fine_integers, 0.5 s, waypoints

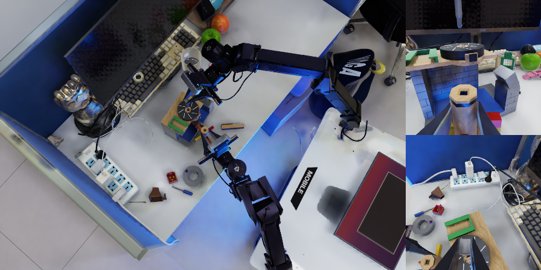R 524 -7 245, 35 79 -50, 91 -41 -1, 12. L 438 28 103, 91 -41 3, -41 -91 -3, 26. Camera 269 337 1332, 14 -23 -96, -86 -50 0
52425,-670,24454,-19575,-12668,-11199,1203,43829,2761,10296,19621,-4437,20352,2571

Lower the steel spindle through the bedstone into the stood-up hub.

52453,-1117,22254,-19594,-12673,-11135,0,48119,2942,10296,19667,-4269,20326,1204
